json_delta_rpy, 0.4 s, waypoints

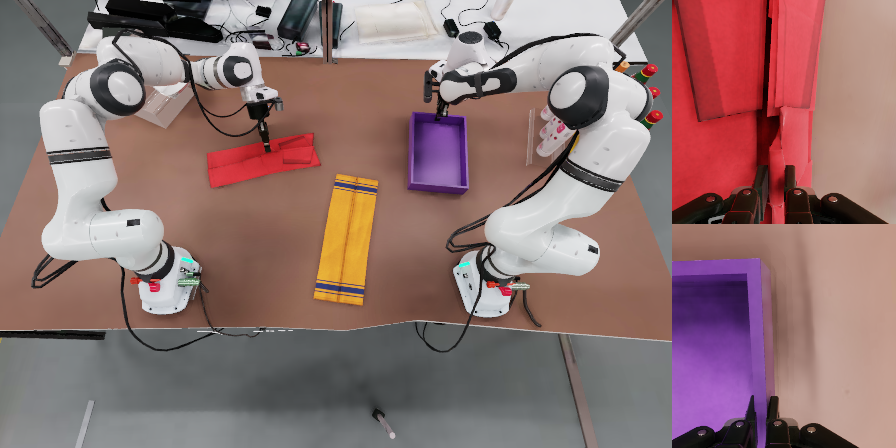R 619 -436 60, 0 -1 -100, 100 -9 0, 9. L 465 238 51, -63 -15 -76, -73 -22 64, 11. Camera -245 -20 1088, 36 -1 -93, 1 -100 1

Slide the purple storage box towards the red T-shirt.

{"right": {"position": {"x": 52.6, "y": 45.5, "z": 6.0}, "rotation": {"roll": 0.6, "pitch": 0.3, "yaw": -15.1}, "grip": 0.00}, "left": {"position": {"x": 1.3, "y": -4.8, "z": 4.0}, "rotation": {"roll": -2.0, "pitch": -0.5, "yaw": -1.5}, "grip": 0.00}}
